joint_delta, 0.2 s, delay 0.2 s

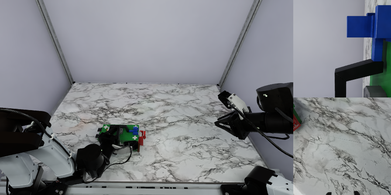R joints 35 38 54 -58 -6 -4, 163 -267 246, 55 51 -66, 66 -75 -2, 21. L joints -79 102 19 80 -64 88, 209 121 141, 97 -26 -1, 0 1 -100, 9. Camera -175 -1 643, 76 0 -65, 1 -100 1

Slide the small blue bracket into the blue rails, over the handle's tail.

R489487496469532519501 L500500500500500500491
